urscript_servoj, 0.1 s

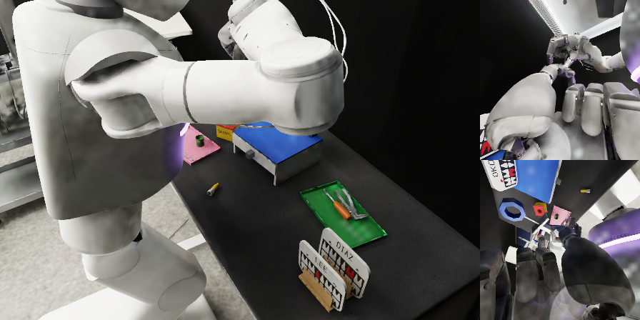R joints 118 -49 -12 123 -113 15 18, 348 14 385, 31 19 -93, -29 -91 -29, 24, tips -50 -77 196, -46 -107 195, -30 -74 98, -9 -79 96, 11 -86 85. L joints 48 -55 3 103 52 50 -29, 292 47 335, 11 -36 93, -29 -90 -32, 15, tips -47 82 193, -47 108 195, -25 80 101, -5 81 94, 14 86 83. Camera -126 -782 819, 40 66 -63, 86 -52 0
servoj([2.0585, -0.8588, -0.2078, 2.1435, -1.9754, 0.2668, 0.3085]) # right
rq_move(191) # right
set_thumb([-0.050, -0.077, 0.196]) # right
set_index([-0.046, -0.107, 0.195]) # right
set_middle([-0.030, -0.074, 0.098]) # right
set_ring([-0.009, -0.079, 0.096]) # right
set_little([0.011, -0.086, 0.085]) # right
servoj([0.8298, -0.9522, 0.0497, 1.7983, 0.9032, 0.8651, -0.5010]) # left
rq_move(213) # left
set_thumb([-0.047, 0.082, 0.193]) # left
set_index([-0.047, 0.108, 0.195]) # left
set_middle([-0.025, 0.080, 0.101]) # left
set_ring([-0.005, 0.081, 0.094]) # left
set_little([0.014, 0.086, 0.083]) # left

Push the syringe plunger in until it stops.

servoj([2.0168, -0.8475, -0.2356, 2.1173, -2.0178, 0.2115, 0.3054]) # right
rq_move(185) # right
set_thumb([-0.049, -0.078, 0.196]) # right
set_index([-0.046, -0.106, 0.195]) # right
rq_move(255) # left
set_thumb([-0.047, 0.082, 0.194]) # left
